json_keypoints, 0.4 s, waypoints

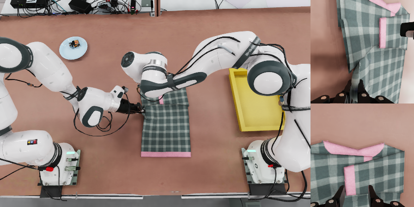R 330 -2 87, 3 -34 -94, 9 -93 34, 40. L 234 93 46, 1 -70 -72, 7 -71 70, 12. Camera -97 5 1028, 36 1 -93, -1 -100 -2
{"right": {"points": [326.4, 39.5, 199.8, 327.1, 26.3, 76.8, 332.3, -29.6, 97.4]}, "left": {"points": [232.6, 176.5, 132.0, 234.7, 81.3, 57.3, 232.6, 104.0, 35.0]}}

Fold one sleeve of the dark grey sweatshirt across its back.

{"right": {"points": [301.6, -32.2, 241.0, 301.3, -19.4, 118.0, 305.4, -78.2, 126.3]}, "left": {"points": [233.2, 176.6, 132.5, 235.0, 85.6, 53.6, 233.7, 100.1, 39.5]}}
